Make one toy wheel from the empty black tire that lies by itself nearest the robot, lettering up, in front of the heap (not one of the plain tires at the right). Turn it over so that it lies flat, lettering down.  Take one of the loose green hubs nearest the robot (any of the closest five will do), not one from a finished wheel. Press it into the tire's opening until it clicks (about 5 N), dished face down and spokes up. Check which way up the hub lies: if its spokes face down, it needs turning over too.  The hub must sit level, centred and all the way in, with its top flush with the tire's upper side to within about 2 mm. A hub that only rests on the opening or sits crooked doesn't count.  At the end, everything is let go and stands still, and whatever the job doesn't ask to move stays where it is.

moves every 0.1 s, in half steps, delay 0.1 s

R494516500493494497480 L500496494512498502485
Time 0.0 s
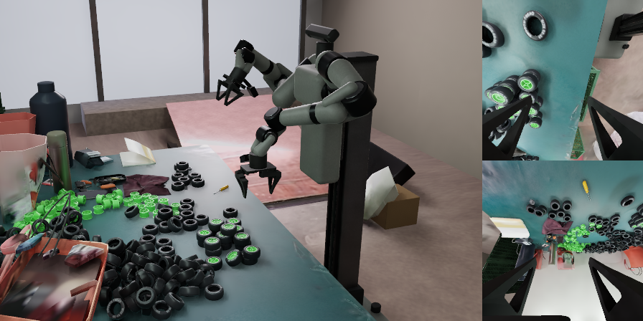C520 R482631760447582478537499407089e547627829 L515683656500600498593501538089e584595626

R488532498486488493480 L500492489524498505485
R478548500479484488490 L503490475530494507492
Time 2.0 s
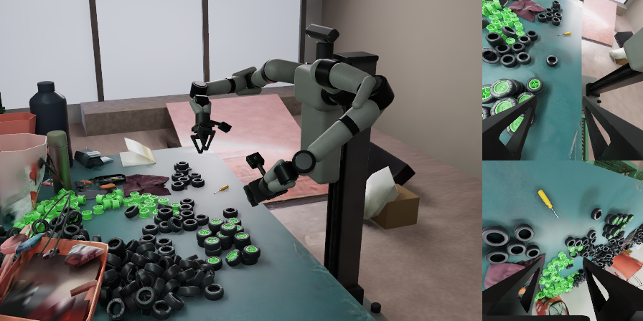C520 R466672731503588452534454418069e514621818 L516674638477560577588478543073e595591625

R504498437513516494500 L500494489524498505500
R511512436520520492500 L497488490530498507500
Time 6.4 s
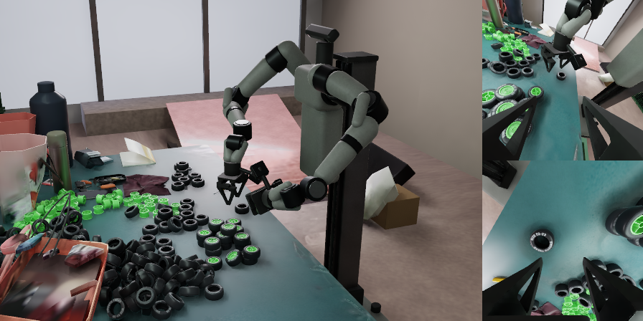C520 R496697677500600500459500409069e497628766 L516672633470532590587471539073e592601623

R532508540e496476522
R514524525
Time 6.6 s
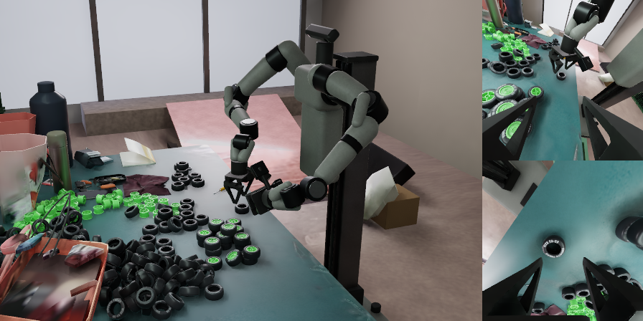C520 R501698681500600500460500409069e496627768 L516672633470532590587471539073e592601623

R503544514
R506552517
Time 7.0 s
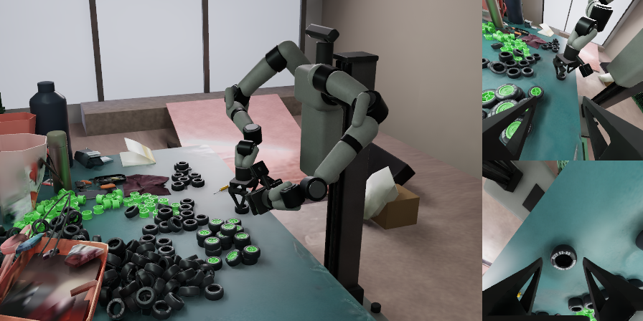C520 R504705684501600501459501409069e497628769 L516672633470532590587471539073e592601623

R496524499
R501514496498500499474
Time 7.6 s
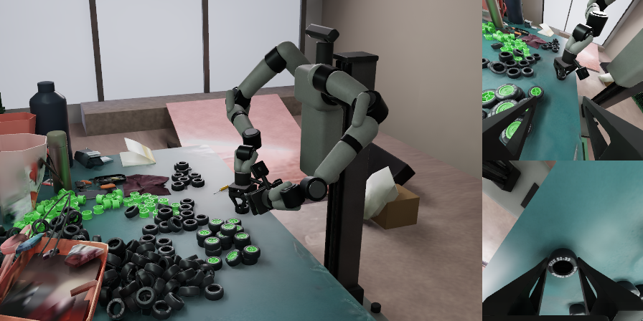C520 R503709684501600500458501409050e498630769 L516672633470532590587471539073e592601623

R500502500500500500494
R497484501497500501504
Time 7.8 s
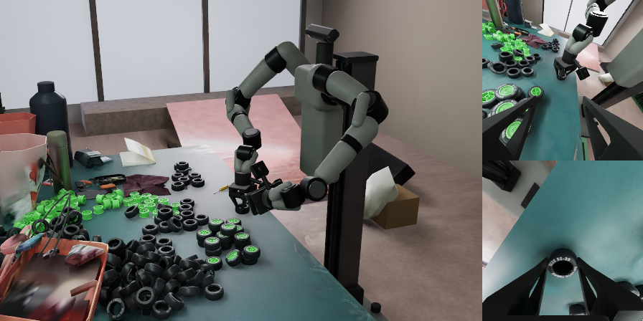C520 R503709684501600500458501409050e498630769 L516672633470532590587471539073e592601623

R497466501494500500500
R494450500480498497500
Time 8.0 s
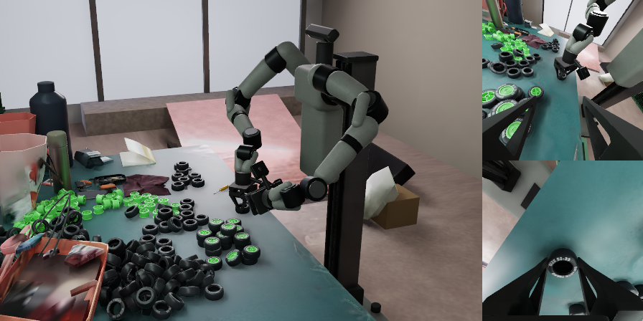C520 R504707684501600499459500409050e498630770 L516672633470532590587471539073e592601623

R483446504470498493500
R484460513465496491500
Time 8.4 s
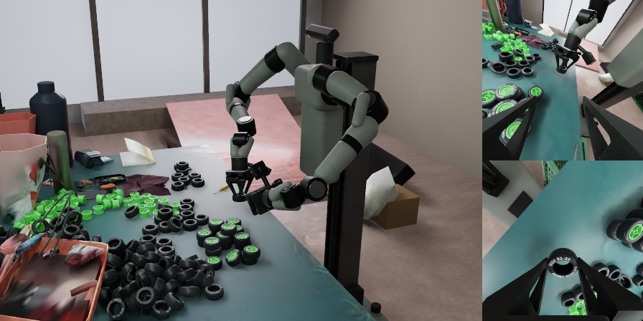C520 R501696683504597476462480410050e499628782 L516672633470532590587471539073e592601623

R493482512464498489500
R494480511462496488500 L495500513502498501500
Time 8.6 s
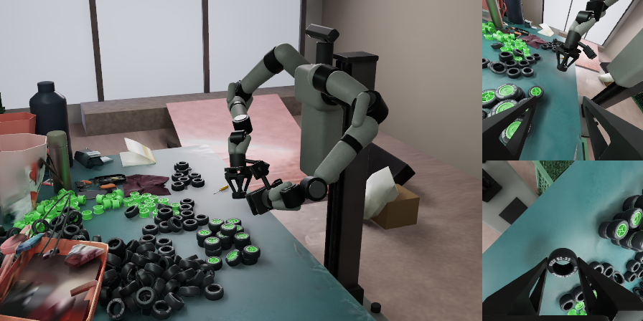C520 R501694683508593463463469413050e501628789 L516672633470532590587471539073e592601623

R494480511462496488500 L490502528506498500500
R494482511464498489500 L484502549510498502500
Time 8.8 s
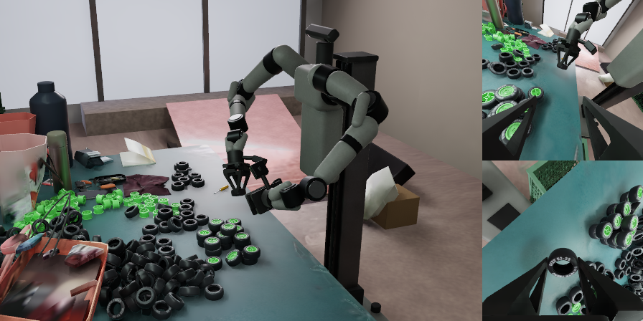C520 R500692683512586451463458417050e503628795 L515672634470531590587471539073e592601623

R495480509464496489500 L478504558512498502500
R495478509461496490500 L477504566512498502500
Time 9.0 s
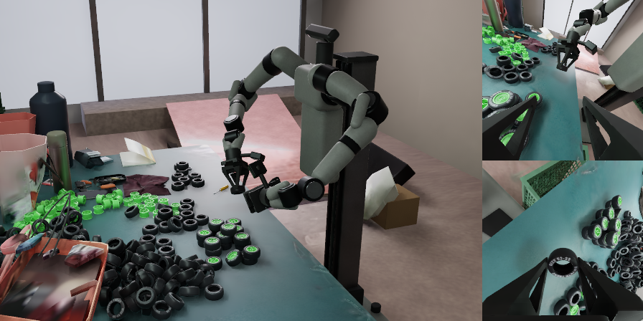C520 R500689683516578440463448423050e505628799 L513671639469527591588471538073e592602623

R491480512463498490500e525518531 L476504564513498500500
R491484512464498489500e525526524 L478506564513498500500
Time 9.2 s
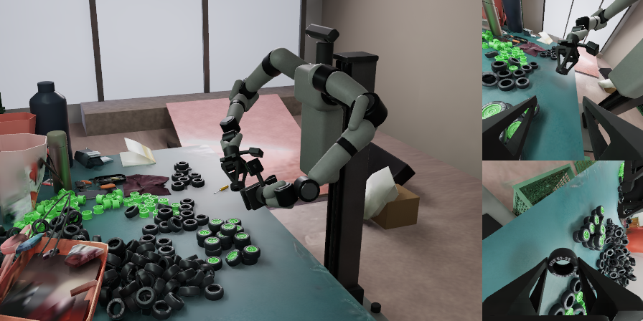C520 R499686683520568430464438430050e507629802 L511671645469523592588471538073e591603623

R495482509463496486500 L476506564515498501500
R497482509463496486500 L479508567515498501500
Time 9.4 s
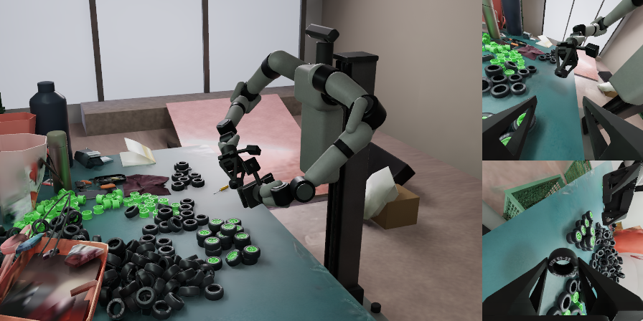C520 R498683684523557421463431438050e509631804 L508672651468519593588470537073e591605623

R491478507462498488500 L479508567515498501500
R492476505462496488500 L479506567515498501500
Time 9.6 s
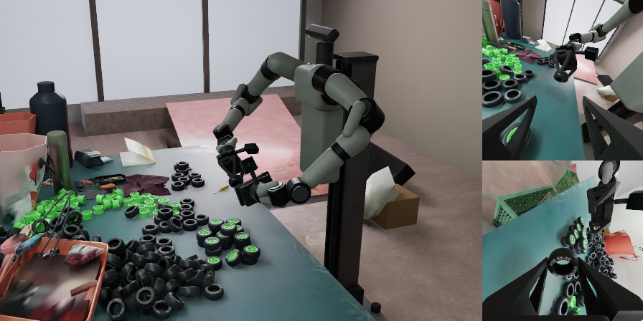C520 R498681685527545415461424447050e511633805 L506672658467514593588469536073e590607624

R492478504464496489500 L479506563513498500500
R496482499475498493500 L486506542509498499500
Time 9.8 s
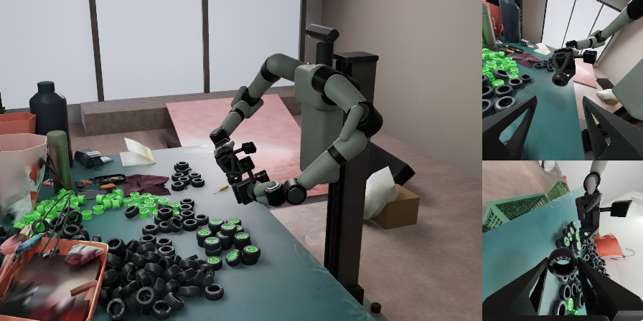C520 R497679686530533411459420456050e512636804 L504672664466510594588468535073e589610624

R499484497481498495500e514532492 L492506533507498498500
R498482499479498494500e512532492 L491506531504498500500
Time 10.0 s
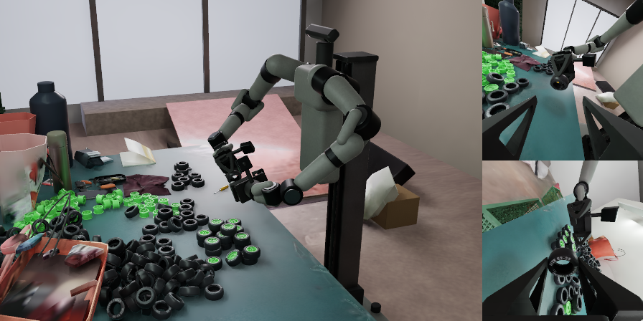C520 R496678686531525408457418463050e512639803 L502672668466507594588468534073e588612624

R498488499481498495500 L492506533506498500500
R500492500485498494500 L493504531506500500500
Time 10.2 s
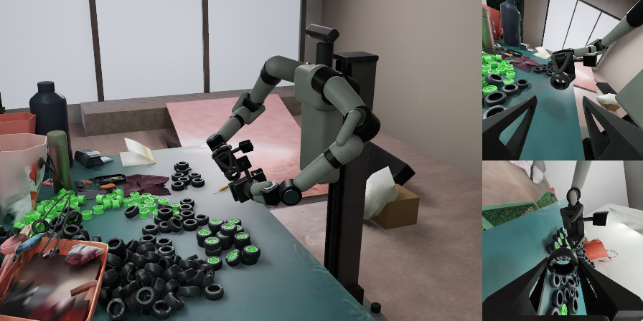C520 R496676686533518407456416468050e513642803 L501673670465505594588467535073e587613624

R496490499488500498500 L496506522
R496490500488500498500 L497504518503500499500
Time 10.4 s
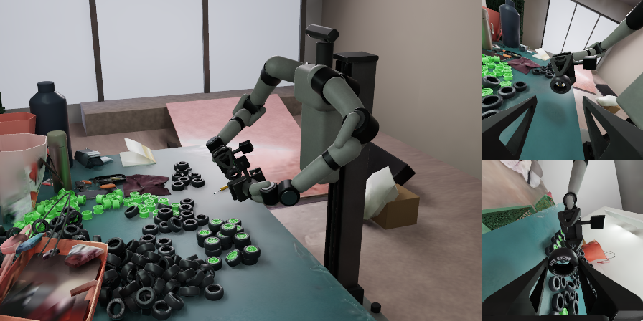C520 R496675686533513407455415472050e514643802 L500673672465503594588467534073e587614624

R497492501488500498500 L498504516
R497494501488500498500 L500506517503500499500
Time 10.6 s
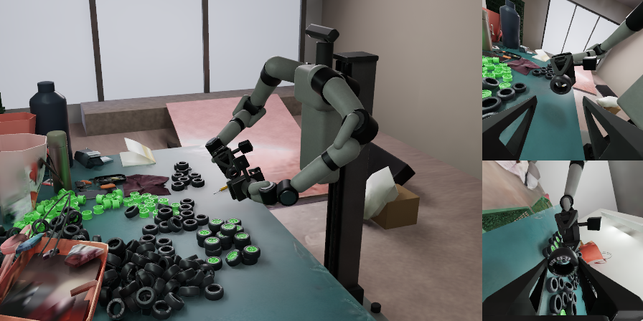C520 R496674686534509406454415475050e514644801 L499672674465502594588467534073e586615624

R498490499488498498500 L498506516
R498492499488498498500 L500506517503500499500
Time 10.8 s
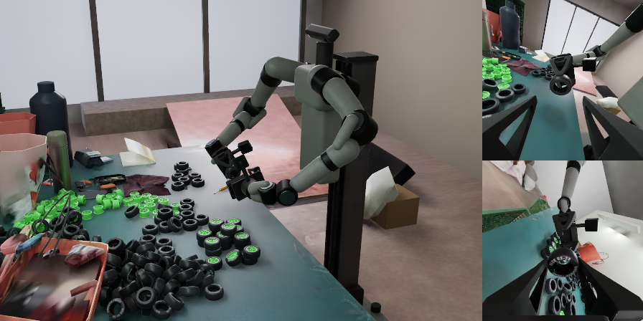C520 R496674686534505406454414478050e514646800 L499672675465502594588467534073e586615624

R496490499490500498500 L500506517
R498494499494500498500 L502506511
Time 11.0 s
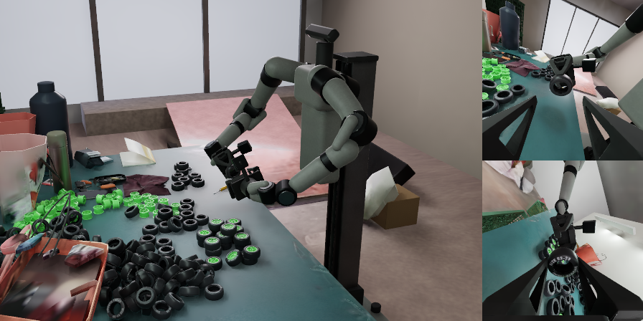C520 R496673686535502406453414481050e515647799 L498672676465501594588467534073e586616624

L502506507
L503504503
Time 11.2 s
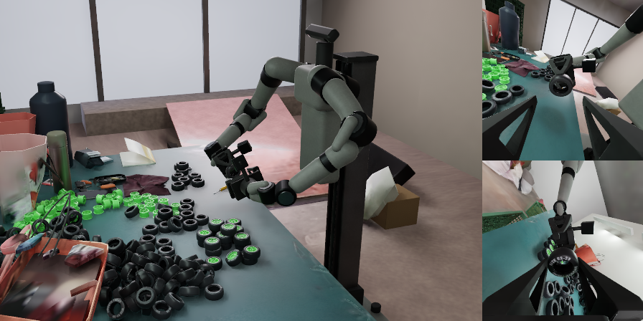C520 R496673686535501406453414482050e515647799 L498673677465501594588466533073e585616625

R497496501 L503504503
R497496501 L503506503
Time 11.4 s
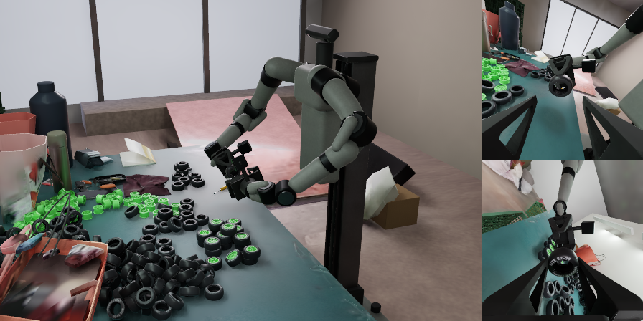C520 R496673686535500406453414482050e515647799 L498673677465500594588466533073e585616625

R498498499 L503504503
L503504503
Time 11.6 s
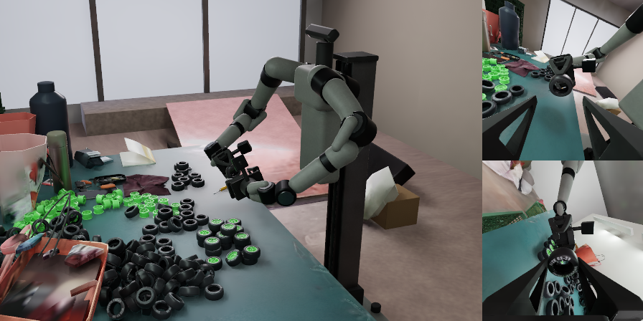C520 R496673686535500406453414482050e515647799 L498673677465501594588466534073e585616625

hold
hold
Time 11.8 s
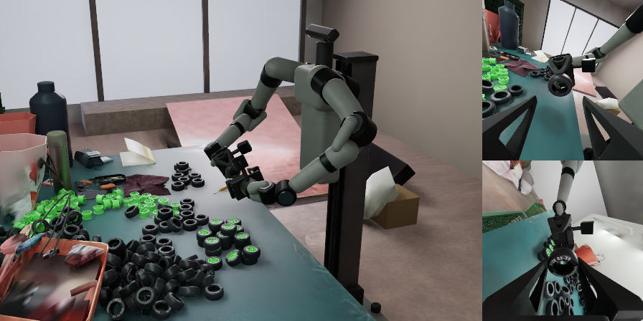C520 R496673686535500406453414482050e515647799 L499673677465501594588466533073e585617625

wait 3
L493498514
L484498530
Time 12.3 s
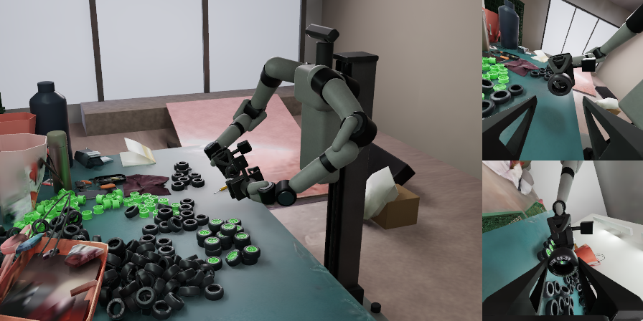C520 R495673686535500406453414482050e515647799 L499673677464501593588466534073e585617625

L480494542
L480492542
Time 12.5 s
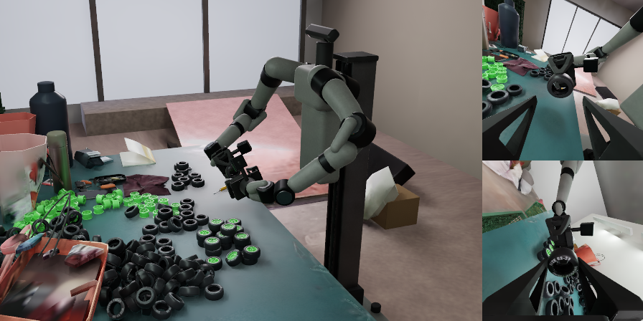C520 R495673686535500406453414482050e515647799 L497674681464501593587465534073e585618625

L482492536
L484494532
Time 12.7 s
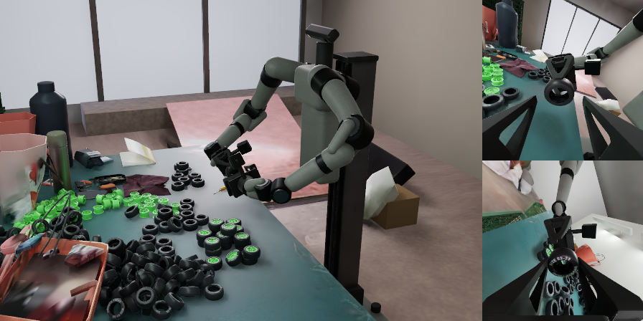C520 R496673686535500406453414482050e515647799 L496674685464501593587465534073e584619625

L490496520502500501469
L495496507502500501469
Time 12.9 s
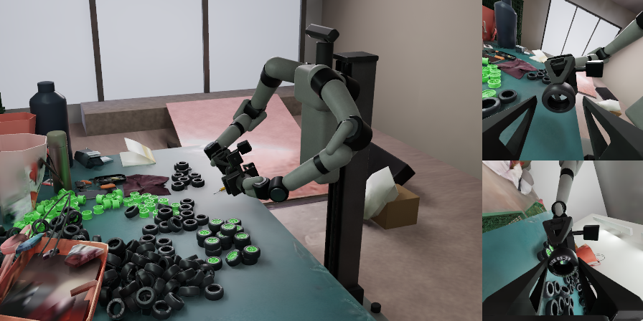C520 R495673686535500406453414482050e515647799 L495674688464501593587465534067e583620625

L496496499500500500482
L498496499499500502494
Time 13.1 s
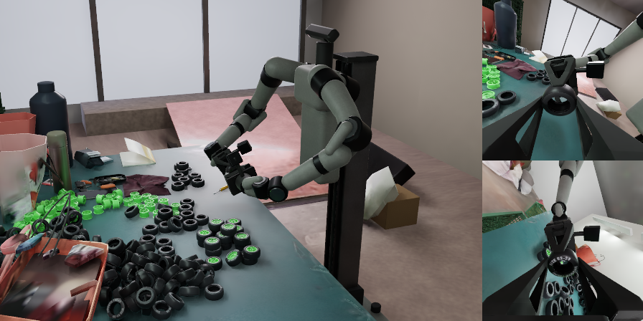C520 R496673686535500406453414482050e515647799 L494673688464501593587465534049e582620626

L498496499499500502494
L498496499500500500494
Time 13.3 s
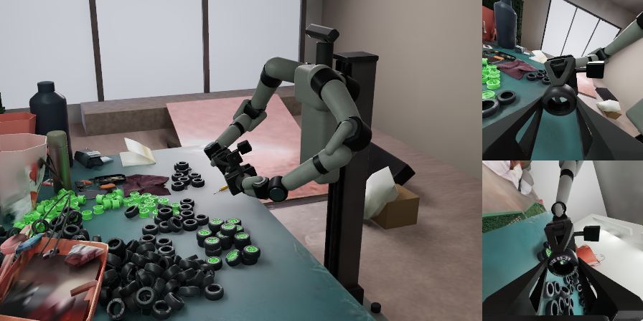C520 R496673686535500406453414482050e515647799 L494673688464501593587465534049e582620626

R497500501500500500519 L498498499500500500504
R497500501500500500519
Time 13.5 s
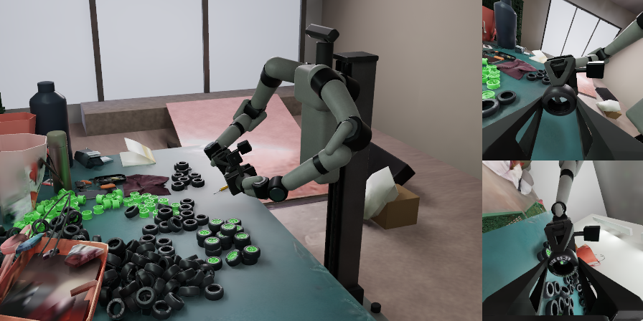C520 R496672686535500406453414483052e515647799 L494673688464501593587465534049e582620626

R500502500500500500513
hold
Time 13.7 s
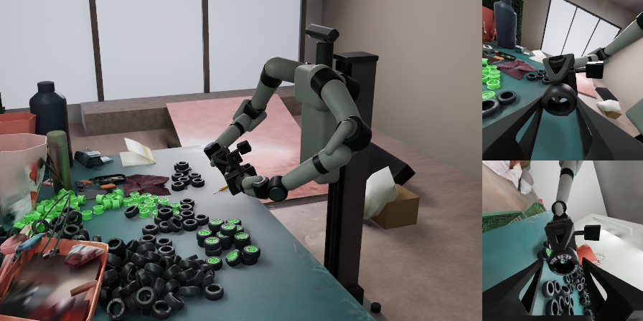C520 R495673686535500406453414483066e515647799 L494673688464501593587465534049e582620626

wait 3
R494500515 L504504489494502500500
R488498532 L508508478487506501500
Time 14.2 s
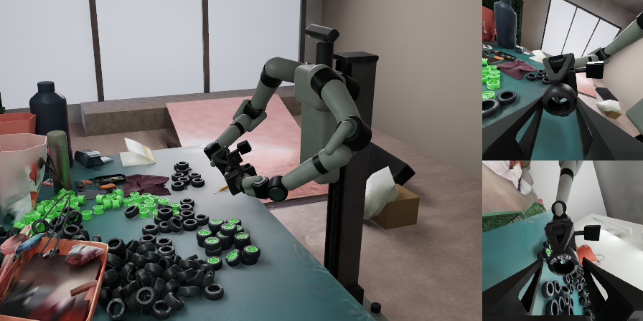C520 R495672686535499406453414483067e515647799 L494673688465501593588465534049e582620625

R468506550509502503483 L507516477474510501500
R454512560519504505483 L503522480466512500500
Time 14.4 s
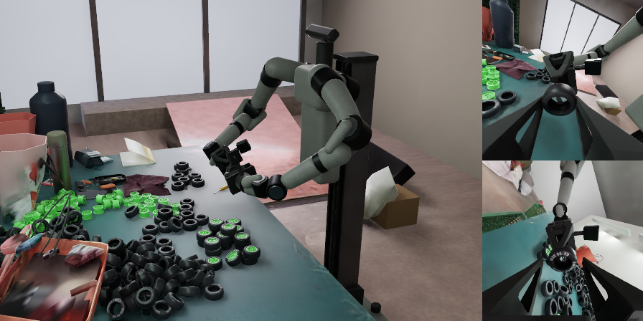C520 R494672689535500407453413483063e515646800 L495674687468505594589468532049e582619625

R463506542516502504490 L497514484476506502500
R462506522523502507500 L496516488476506502500
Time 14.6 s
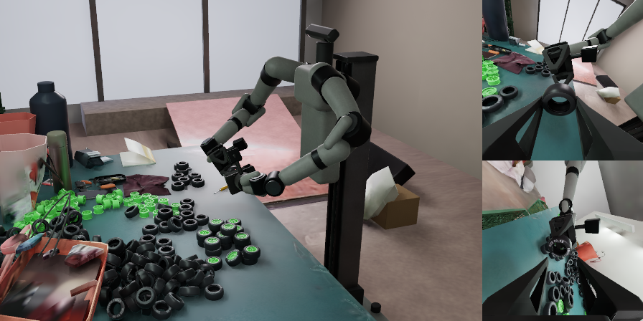C520 R490673694534505406454414479049e514642803 L495675686472515595591472532049e582616625

R459512508533504508500 L500526489468510501500
R444514507541506511500e481456510 L498524489463512501500
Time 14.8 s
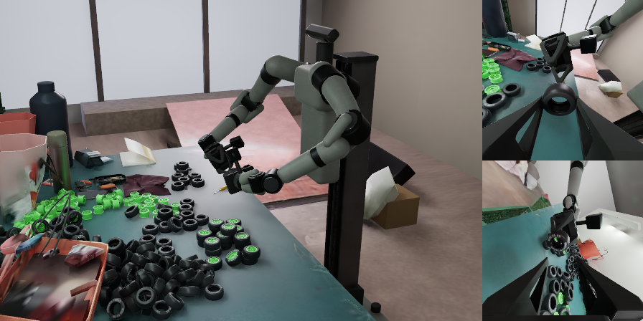C520 R487674696533513406455415472049e512639804 L496677685474524594591474532049e581615625

R445510505541504511500e482460504 L494520487463512503500
R450510503540504508500 L498520493463514501500
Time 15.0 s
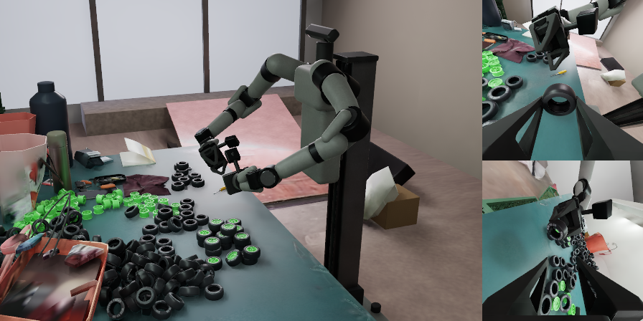C520 R481676696530527408457418462049e510634804 L495680683478536590593479531049e580612625

R449512505541504509500 L499520497465514502500
R447510504541504511500 L496518494465514502500
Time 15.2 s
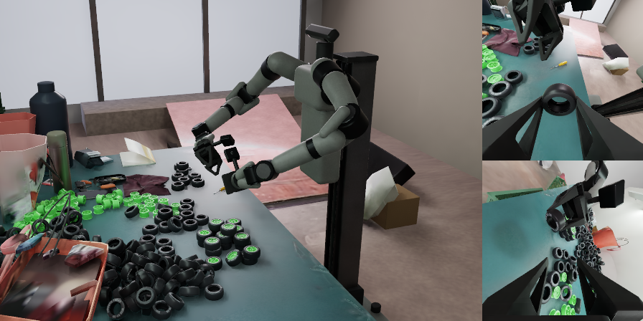C520 R476677696528540413458423452049e508631804 L496683682482548586594483529049e579610625

R447510504539504510500 L496520494463514501500
R448510502540504508500 L496518494463514503500
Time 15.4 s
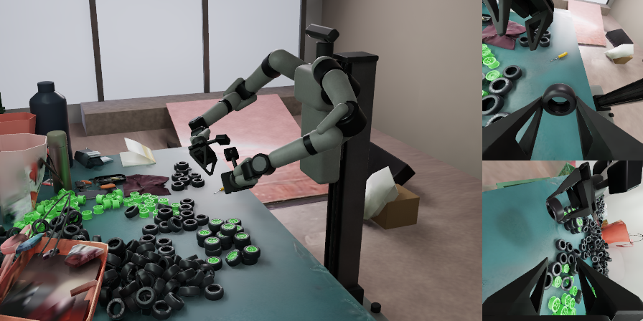C520 R471678696524553418461429442049e506627803 L496685681487558580596486526049e577608625

R451510499540504508500 L497518497464516504500
R451508499540504508500e482490474 L496518494465514502500
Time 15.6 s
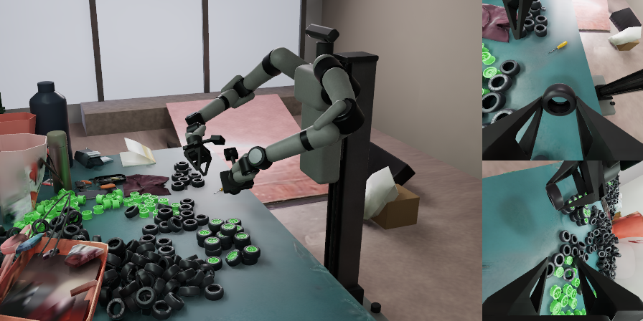C520 R465679697521564426461436434049e504625801 L496687680490568572597490522049e576607625

R451508499539504510500e481496470 L496520492465514502500
R449508500537504510500 L496518494464514504500
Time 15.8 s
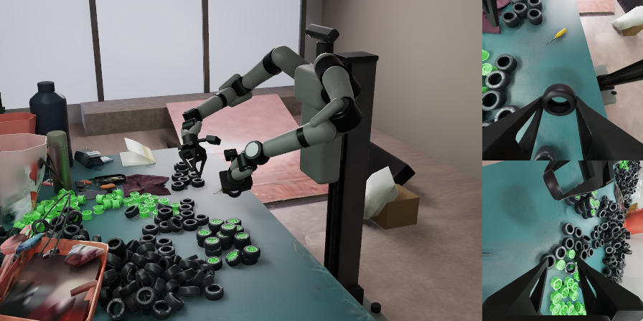C520 R461680696519573435461444426049e502624798 L496689679494577563598493519049e574606626

R448510502540504508500 L496518494464514504500
R449508500540504508500 L495518496465514502500
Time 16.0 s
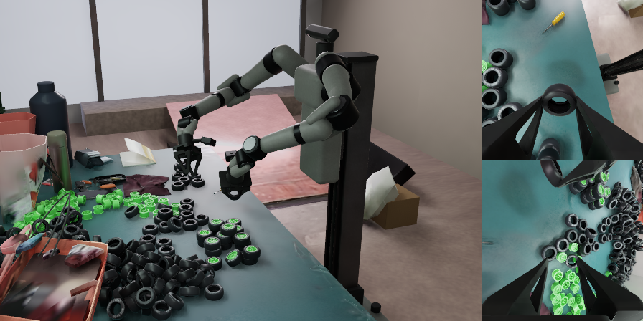C520 R455681697515582444461453421049e500623795 L496692678496585553599496514049e572605626

R452508497539504510500 L495516496465516502500
R452508497539504510500 L495518496463516501500
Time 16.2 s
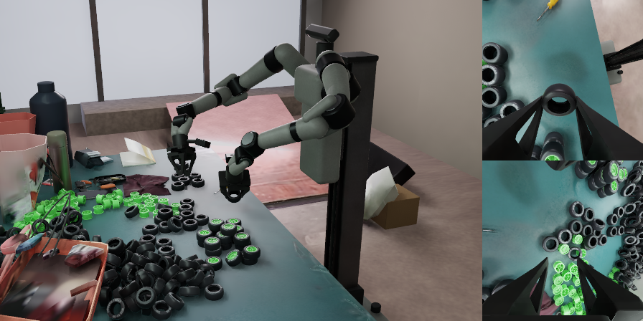C520 R450682697512589455461463416049e497622790 L495694677498591542599498510049e569604627

R451508501541504509500 L497518497463516501500
R451510501541504509500 L497522497465516502500
